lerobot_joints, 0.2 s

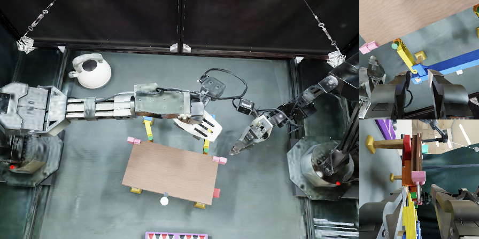R joints -54 23 62 -89 -93 98, 21 -177 127, -59 80 3, 5 0 100, 34. L joints 5 29 -31 6 82 -52, 59 -53 193, 12 -17 -98, 56 82 -7, 27. Camera -184 -12 924, 35 0 -94, 4 -100 1
{"right_j1.pos": -54.1, "right_j2.pos": 22.7, "right_j3.pos": 62.3, "right_j4.pos": -89.3, "right_j5.pos": -92.7, "right_j6.pos": 97.5, "right_grip.pos": 53, "left_j1.pos": 5.0, "left_j2.pos": 28.6, "left_j3.pos": -30.7, "left_j4.pos": 5.6, "left_j5.pos": 81.7, "left_j6.pos": -52.3, "left_grip.pos": 42}

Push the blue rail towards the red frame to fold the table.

{"right_j1.pos": -54.1, "right_j2.pos": 22.7, "right_j3.pos": 62.3, "right_j4.pos": -89.3, "right_j5.pos": -92.7, "right_j6.pos": 97.5, "right_grip.pos": 53, "left_j1.pos": 2.8, "left_j2.pos": 36.7, "left_j3.pos": -41.5, "left_j4.pos": 10.2, "left_j5.pos": 87.6, "left_j6.pos": -64.2, "left_grip.pos": 43}
